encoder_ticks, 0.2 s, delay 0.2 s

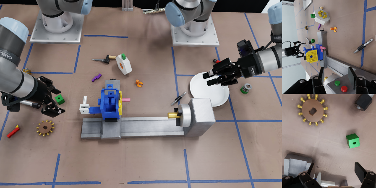R joints 80 -74 108 -112 -73 58, 513 -249 90, -16 33 -93, -94 -34 4, 83. L joints -55 -96 -114 -98 46 232, 464 305 189, 2 -82 -57, 4 57 -82, 50. Camera 869 17 792, -49 6 -87, 2 100 5
2958,1203,3282,773,1223,2711,83,1418,952,747,938,2574,4685,50

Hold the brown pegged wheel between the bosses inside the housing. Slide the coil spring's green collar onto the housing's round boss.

2966,1224,3273,707,1159,2745,83,1463,937,756,913,2603,4613,50
